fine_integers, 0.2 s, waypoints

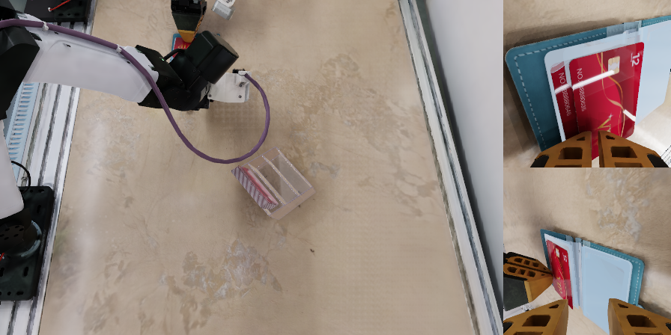R 303 14 55, 8 72 -69, -9 -68 -73, 24. L 268 140 29, -10 -57 -82, -12 -81 58, 0. Camera 382 -537 753, 2 44 -90, 100 -3 1
30349,1390,5536,-23242,1442,-468,2391,26802,14014,2888,25231,-1881,-832,0

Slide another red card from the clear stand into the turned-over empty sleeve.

30350,1390,5536,-23249,1464,-474,2312,27340,12248,3826,26838,-1355,-1,0
